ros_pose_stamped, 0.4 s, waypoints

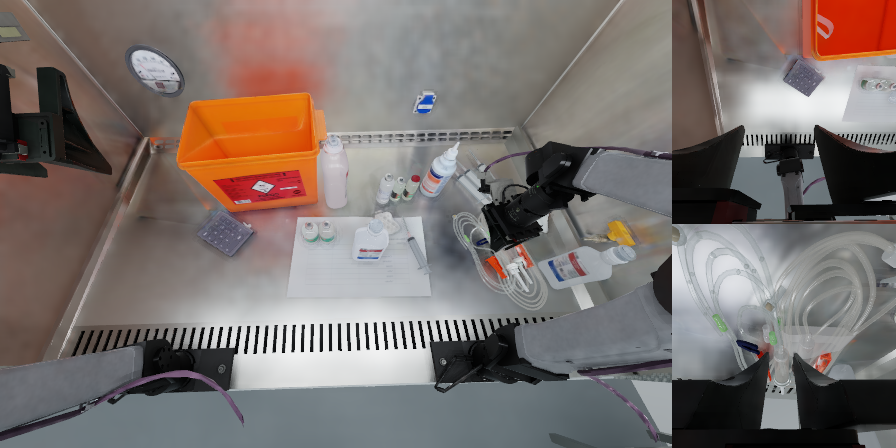R 242 -414 27, -1 0 -100, 21 -98 0, 29. L 271 353 311, 47 -1 -88, 1 -100 2, 87. Camera 52 -4 559, 44 -2 -90, -3 -100 0
right_pose: {position: {x: 0.2416, y: -0.4138, z: 0.0267}, orientation: {x: -0.994, y: -0.108, z: 0.004, w: 0.001}}
right_gripper: {position: 0.0291}
left_pose: {position: {x: 0.2714, y: 0.3529, z: 0.3106}, orientation: {x: 0.971, y: 0.009, z: 0.241, w: 0.009}}
left_gripper: {position: 0.0870}

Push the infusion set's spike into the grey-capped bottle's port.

right_pose: {position: {x: 0.2427, y: -0.4141, z: 0.0394}, orientation: {x: -0.994, y: -0.109, z: 0.004, w: 0.001}}
right_gripper: {position: 0.0000}
left_pose: {position: {x: 0.2714, y: 0.3529, z: 0.3107}, orientation: {x: 0.970, y: 0.009, z: 0.241, w: 0.009}}
